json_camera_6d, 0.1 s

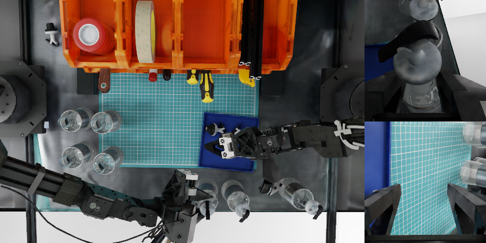R 86 63 770, -75 17 63, -63 6 -77, 46. L 60 192 718, 83 10 54, -17 98 8, 25. Camera 866, 0 7 -100
{"right": {"position": [0.086, 0.063, 0.770], "rotation": [0.168, 0.984, -0.056, -0.634, 0.064, -0.771], "gripper": 0.046}, "left": {"position": [0.060, 0.192, 0.718], "rotation": [0.523, 0.161, -0.837, -0.173, 0.982, 0.081], "gripper": 0.025}}

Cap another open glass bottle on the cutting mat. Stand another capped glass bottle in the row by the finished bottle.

{"right": {"position": [0.081, 0.061, 0.763], "rotation": [0.199, 0.980, -0.015, -0.640, 0.119, -0.759], "gripper": 0.047}, "left": {"position": [0.062, 0.196, 0.731], "rotation": [0.528, 0.167, -0.832, -0.187, 0.979, 0.078], "gripper": 0.013}}
